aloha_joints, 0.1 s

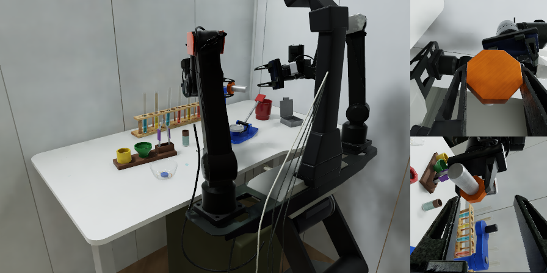R joints 24 97 -19 -76 55 -76, 253 -69 273, 20 98 -3, 36 -4 93, 48. L joints -26 111 -47 -50 -62 -77, 301 18 236, 0 -99 -13, 9 -13 99, 42. Camera -496 756 501, 73 -57 -39, -61 -79 0
[-0.455, 1.938, -0.815, -0.868, -1.089, -1.344, 0.44, 0.417, 1.690, -0.327, -1.324, 0.958, -1.323, 0.51]

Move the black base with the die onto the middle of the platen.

[-0.427, 1.863, -0.769, -0.753, -1.016, -1.140, 0.31, 0.464, 1.710, -0.323, -1.313, 0.884, -1.270, 0.82]
